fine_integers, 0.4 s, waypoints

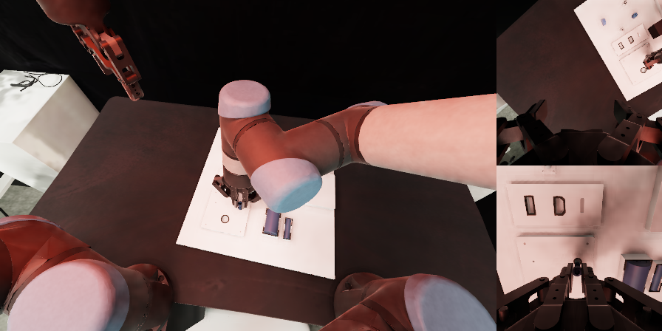R 220 40 55, -16 2 -99, -17 -99 0, 11. L 332 248 309, 2 1 -100, -67 -74 -2, 85. Camera 26 23 548, 52 0 -85, 3 -100 2
22043,3957,5473,-31091,2674,2515,1099,33226,24776,30879,-29099,11308,-240,8493

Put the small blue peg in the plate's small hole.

22313,3926,5293,-31072,2673,2695,33,33223,24777,30875,-29099,11307,-238,8492
